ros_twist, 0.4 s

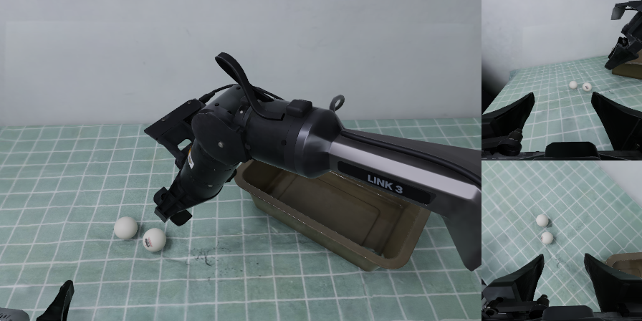R 326 105 132, 27 32 -91, 77 -63 1, 68. L 177 287 155, 95 -4 -31, -8 -99 -11, 100. Camera 10 21 547, 68 1 -73, 0 -100 -2

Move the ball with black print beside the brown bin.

right_twist: {linear: {x: -0.026, y: 0.046, z: -0.052}, angular: {x: -0.07, y: 0.06, z: 0.09}}
right_gripper: {position: 0.068}
left_twist: {linear: {x: 0.000, y: 0.000, z: 0.000}, angular: {x: 0.00, y: 0.00, z: 0.00}}
left_gripper: {position: 0.100}
